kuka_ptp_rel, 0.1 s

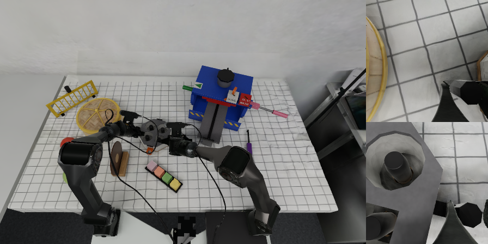R joints 55 124 -83 -47 41 86, 365 30 38, 57 0 -82, 2 -100 2, 34. L joints -4 105 -55 -23 15 31, 411 247 34, 47 -12 -87, -25 -97 0, 34. Camera -104 22 910, 55 -2 -84, 0 -100 2

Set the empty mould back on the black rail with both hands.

R: PTP_REL {A1 0.04, A2 -0.06, A3 0.03, A4 0.03, A5 0.08, A6 0.00}
R: GRIP(32.4)
L: PTP_REL {A1 -0.03, A2 0.02, A3 -0.03, A4 0.07, A5 -0.01, A6 -0.09}
L: GRIP(34.3)
